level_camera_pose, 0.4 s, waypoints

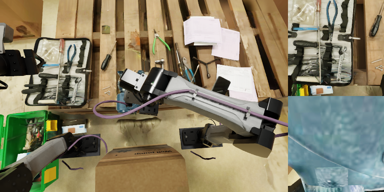R 34 556 101, -2 100 -3, 11 3 99, 51. L -364 397 207, -2 86 51, 100 0 5, 89. Camera 722, 3 97 24, 100 -3 0
R509639275498600497511503599051 L409599302498586551600500505089

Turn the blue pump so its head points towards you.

R509639275497600497510503599079 L409599302498586551600500505090
